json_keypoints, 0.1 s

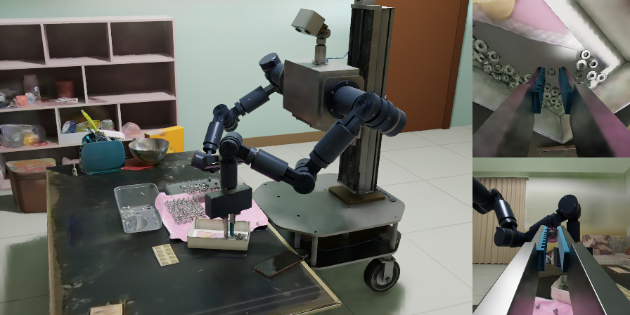R 360 6 209, 3 88 47, 100 -4 0, 12. L 464 261 25, 0 0 -100, -98 -22 0, 16. Camera 958 1674 848, -33 -88 -34, -94 35 0
{"right": {"points": [356.0, -99.8, 152.6, 344.0, 6.8, 208.8, 375.8, 5.5, 208.9]}, "left": {"points": [463.1, 261.4, 145.0, 446.1, 257.6, 24.9, 481.1, 265.4, 25.0]}}

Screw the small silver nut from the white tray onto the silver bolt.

{"right": {"points": [356.0, -99.8, 152.6, 349.9, 6.5, 208.9, 369.9, 5.8, 208.9]}, "left": {"points": [463.3, 261.4, 142.8, 446.5, 257.5, 22.7, 480.7, 265.3, 22.8]}}
